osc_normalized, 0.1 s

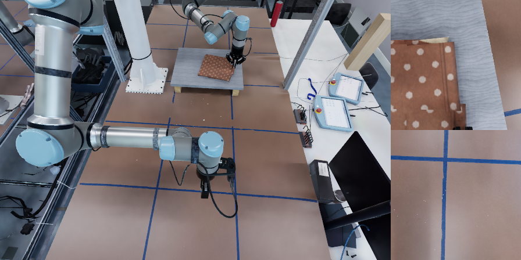R 430 -835 190, -5 -7 -100, 3 -100 7, 87. L 604 24 133, 1 6 -100, 98 -19 0, 11. Camera 418 -1121 1002, -4 57 -82, 100 7 0

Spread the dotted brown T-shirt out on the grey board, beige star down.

[0.000, 0.000, 0.000, 0.000, 0.000, 0.000, -1.00, 0.009, 0.004, -0.003, 0.000, -0.002, 0.013, 0.99]
